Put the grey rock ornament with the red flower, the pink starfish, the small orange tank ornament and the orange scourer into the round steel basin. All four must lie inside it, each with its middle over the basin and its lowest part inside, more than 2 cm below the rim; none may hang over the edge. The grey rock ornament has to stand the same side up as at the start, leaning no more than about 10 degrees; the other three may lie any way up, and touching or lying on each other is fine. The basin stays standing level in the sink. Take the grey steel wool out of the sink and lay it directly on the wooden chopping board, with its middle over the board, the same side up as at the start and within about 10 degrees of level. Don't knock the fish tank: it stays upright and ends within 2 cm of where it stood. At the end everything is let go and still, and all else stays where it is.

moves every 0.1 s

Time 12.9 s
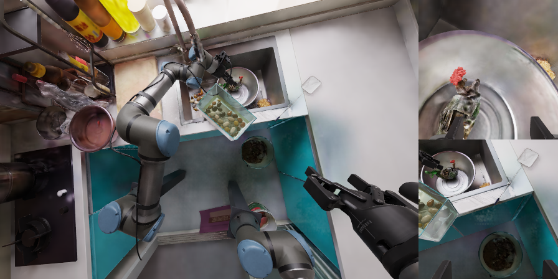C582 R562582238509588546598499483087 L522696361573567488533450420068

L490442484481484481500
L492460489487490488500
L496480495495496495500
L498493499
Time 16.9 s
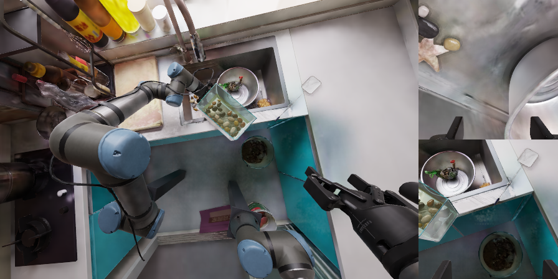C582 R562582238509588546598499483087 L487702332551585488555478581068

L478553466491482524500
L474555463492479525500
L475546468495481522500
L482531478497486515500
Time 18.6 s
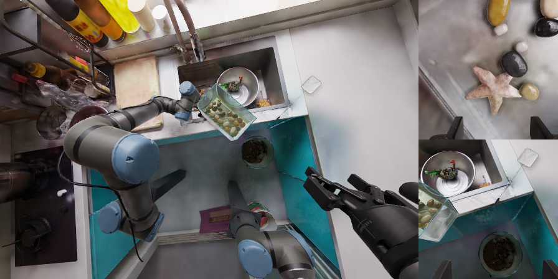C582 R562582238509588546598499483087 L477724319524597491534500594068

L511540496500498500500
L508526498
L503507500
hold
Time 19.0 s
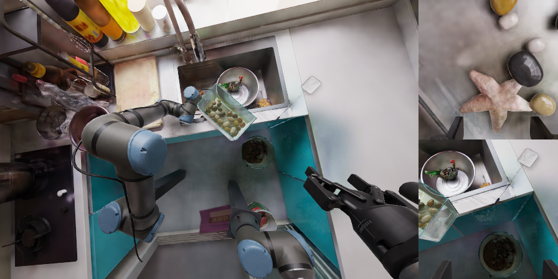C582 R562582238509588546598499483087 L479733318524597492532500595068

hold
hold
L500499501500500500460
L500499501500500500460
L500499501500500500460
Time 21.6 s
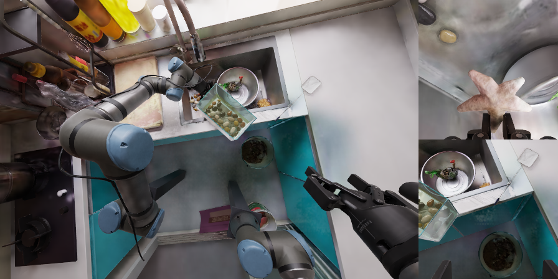C582 R562582238509588546598499483087 L491696340560578484547482587015

L507416548507507477490
L503442532506504485490
L501473514503501493490
L500492504
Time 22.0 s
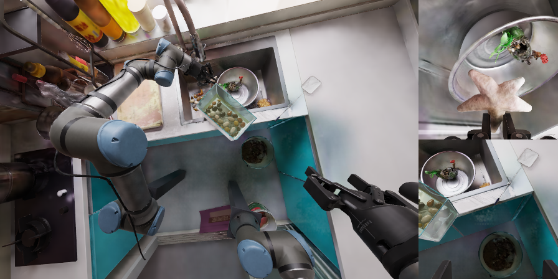C582 R562582238509588546598499483087 L492677351572567484546469583015

hold
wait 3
L508502502502502499490
L527511505506508496490
L555524506512516492490
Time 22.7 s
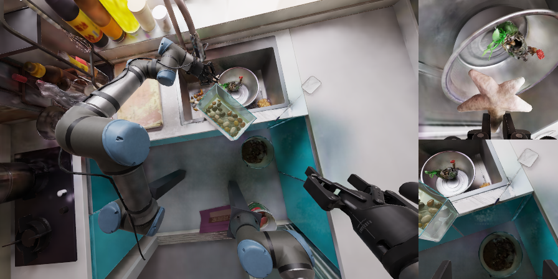C582 R562582238509588546598499483087 L498678352574566484550464579015

L579537502516522488490
L592545495519525486490
L595550485519525485490
L588548478518523485490
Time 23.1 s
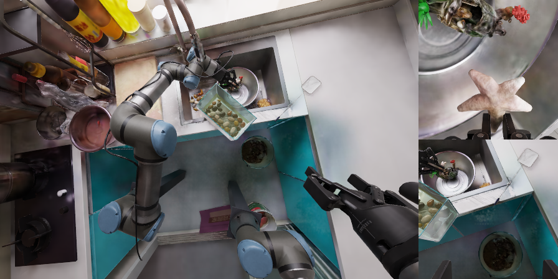C582 R562582238509588546598499483087 L530693349579556474561438550015

L572541475515519487490
L546529480510512491490
L521515489504506496490
L505506496
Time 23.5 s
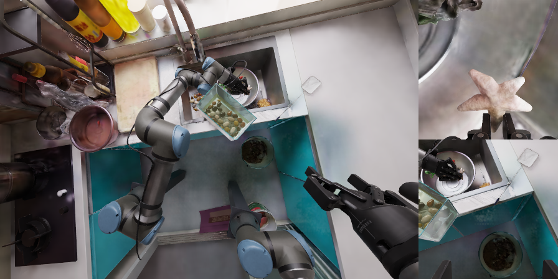C582 R562582238509588546598499483087 L545702343580551469559427534015

L501503499
L500504499
L500504499
L500503498
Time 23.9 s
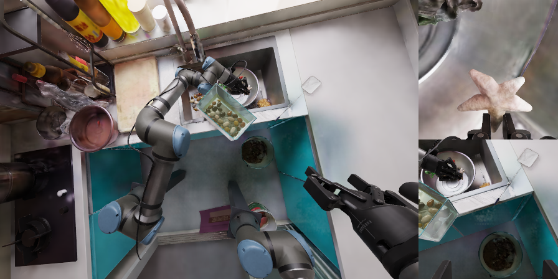C582 R562582238509588546598499483087 L545702343580551469560427534015

L500502499
L500502499
hold
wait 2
L499518508501498506490
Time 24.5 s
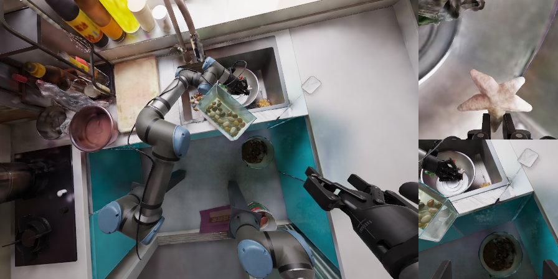C582 R562582238509588546598499483087 L545703343580551469560428534015

L496550523503494516490
L494561529504492520490
L495539519502494513490
L498512505500498504490
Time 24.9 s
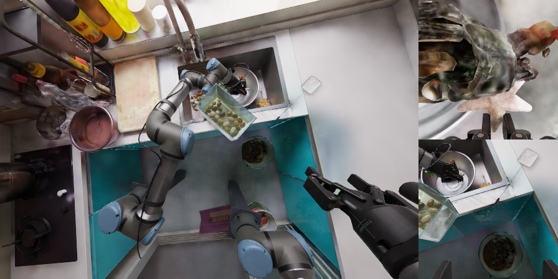C582 R562582238509588546598499483087 L544719350571566476570438536015

hold
hold
hold
hold
L501503502
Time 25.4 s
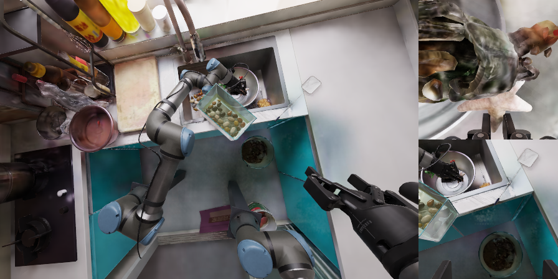C582 R562582238509588546598499483087 L544719350571566476570438537015

L503509503
L504512503
L503508501
L502503500
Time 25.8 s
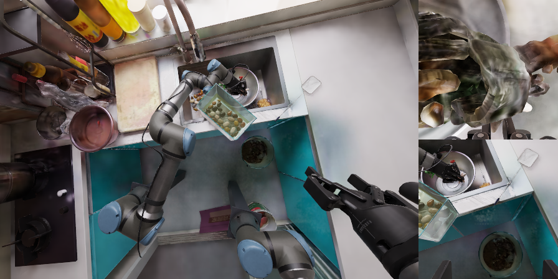C582 R562582238509588546598499483087 L545722351571566476570438537015

hold
hold
hold
L500500500500500500538
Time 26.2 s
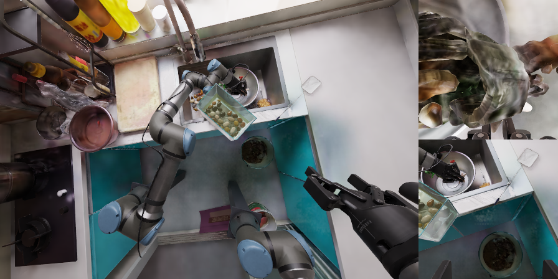C582 R562582238509588546598499483087 L545722351571566476570438537015

L500500500500500500538
L500500500500500500537
L500500500500500500526
L500500500500500500513
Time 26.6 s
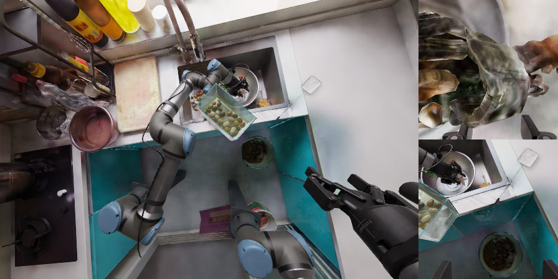C582 R562582238509588546598499483087 L545722351571566476570438537052

hold
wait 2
L502472500503503494500
L504419498509509483500
L503396497512511478500
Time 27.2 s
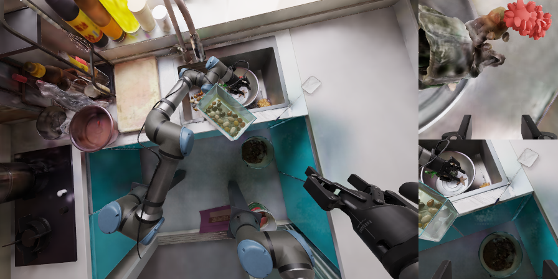C582 R562582238509588546598499483087 L546707350577558475564428529052

L500427500509507485500
L499477501503502495500
L499498501
hold
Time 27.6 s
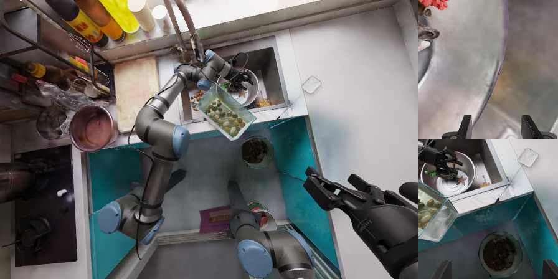C582 R562582238509588546598499483087 L546695350581553474558422523052

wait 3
L490498507505500502500
L463497524516500506500
L426495544529502511500
L395491555538503517500
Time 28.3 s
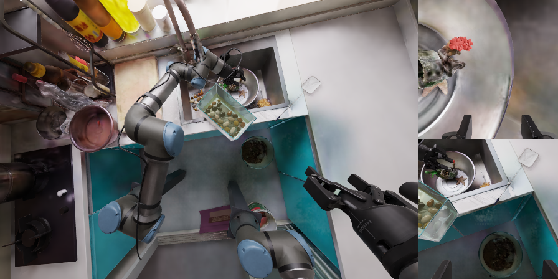C582 R562582238509588546598499483087 L529694361576564487565424503052

L382486553540504521500
L390483542534503521500
L422486527523502515500
L464492512510501507500
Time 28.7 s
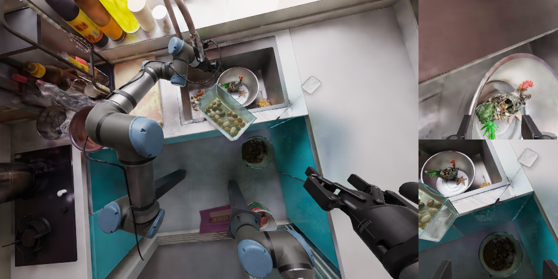C582 R562582238509588546598499483087 L495689376561578513578444474052

L491498503503500502500
hold
hold
hold
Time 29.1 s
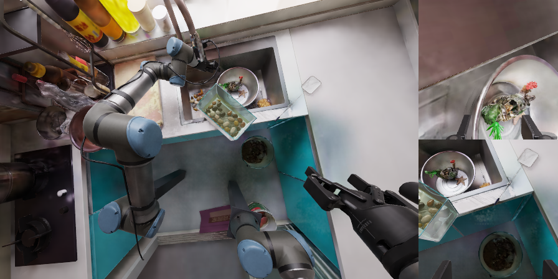C582 R562582238509588546598499483087 L494689376560579514579445474052

hold
L497506498501502503500
L487521493503506510500
L473540486505512519500
L459554479507517527500
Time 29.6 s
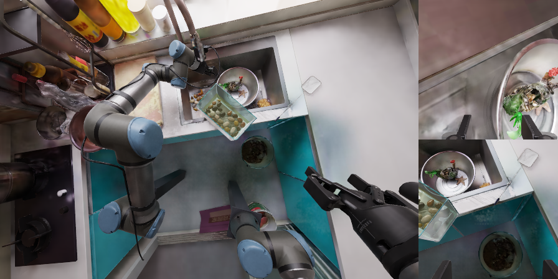C582 R562582238509588546598499483087 L487699373548587513583459463052

L449557474506522532500
L444553470505525534500
L445543471502525531500
L453532474500522525500
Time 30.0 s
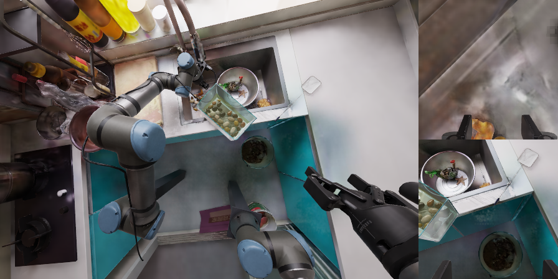C582 R562582238509588546598499483087 L467717364514599510577495437052

L469518483499515516500
L486507492499507508500
L497501498
hold
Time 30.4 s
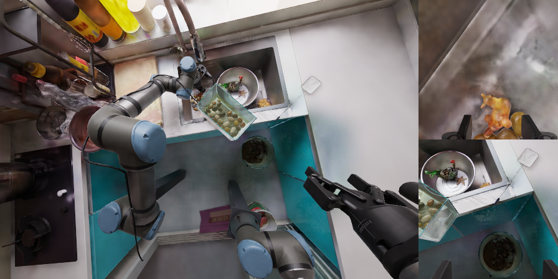C582 R562582238509588546598499483087 L462720361504600508571503430052

hold
hold
L501512502499497500500
L503533506497491500500
L503543506496489499500
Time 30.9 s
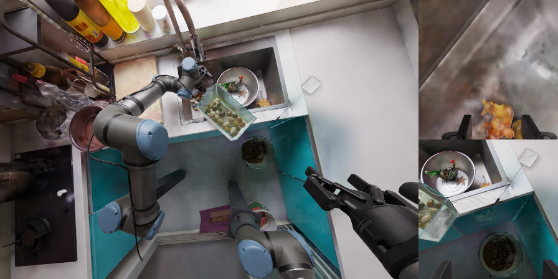C582 R562582238509588546598499483087 L462726362504600507575501434052

L502530503497492500500
L500511500
L499502500
L500502499
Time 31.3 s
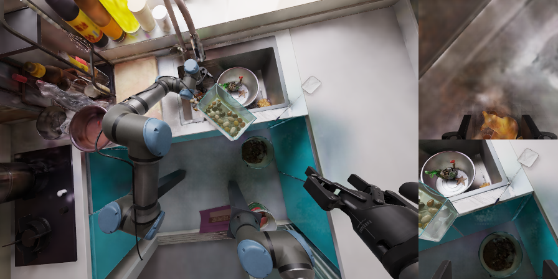C582 R562582238509588546598499483087 L463730363504600505579500438052

L500502499
L500502499
L500502499
hold
hold
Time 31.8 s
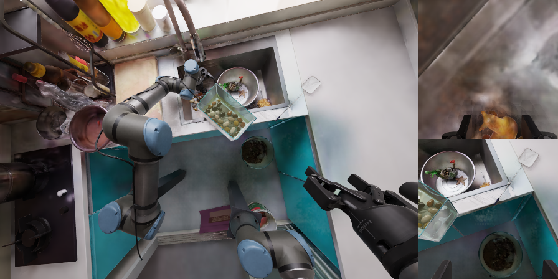C582 R562582238509588546598499483087 L463731363504600505578500438052

L500500500500500500460
L500501500500500500460
L500500500500500500460
L500500500500500500463
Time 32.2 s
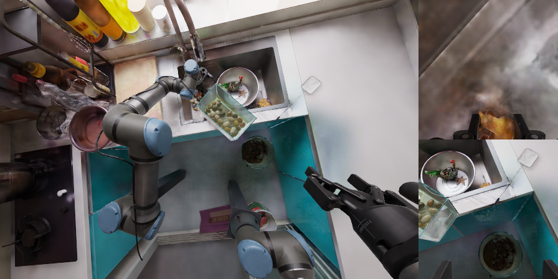C582 R562582238509588546598499483087 L463731363504600505578500438037

L500500500500500500463
L500500500500500500463
L501493499500503497490
L503473496499509491490
